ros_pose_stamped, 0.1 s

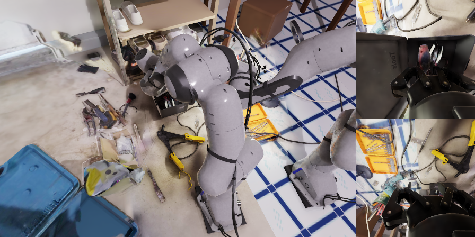R 382 155 200, 21 -4 -98, -7 100 -6, 88. L 582 309 111, 8 -42 -91, -11 90 -42, 40. Camera -261 474 1056, 57 -13 -81, -23 -97 0
right_pose: {position: {x: 0.3822, y: 0.1550, z: 0.1996}, orientation: {x: -0.037, y: 0.994, z: -0.025, w: 0.104}}
right_gripper: {position: 0.0884}
left_pose: {position: {x: 0.5823, y: 0.3087, z: 0.1113}, orientation: {x: -0.061, y: 0.974, z: -0.215, w: 0.030}}
left_gripper: {position: 0.0395}

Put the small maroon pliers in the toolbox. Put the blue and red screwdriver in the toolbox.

right_pose: {position: {x: 0.3656, y: 0.1064, z: 0.2124}, orientation: {x: -0.044, y: 0.993, z: -0.013, w: 0.111}}
right_gripper: {position: 0.0888}
left_pose: {position: {x: 0.5829, y: 0.2952, z: 0.0814}, orientation: {x: -0.077, y: 0.975, z: -0.208, w: 0.036}}
left_gripper: {position: 0.0000}
